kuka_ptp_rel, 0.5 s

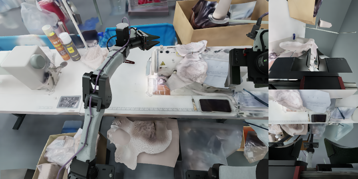R joints -12 86 110 -88 -6 -9, 274 -295 310, 45 2 -89, -2 -100 -3, 87. L joints -12 152 138 3 48 -91, 616 -37 224, 49 -86 -12, 20 -2 98, 22. Camera -2 3 700, 54 11 -84, 6 -99 -9

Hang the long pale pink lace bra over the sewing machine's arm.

L: PTP_REL {A1 3.34, A2 -10.29, A3 -19.12, A4 7.66, A5 2.61, A6 0.83}
L: GRIP(43.5)
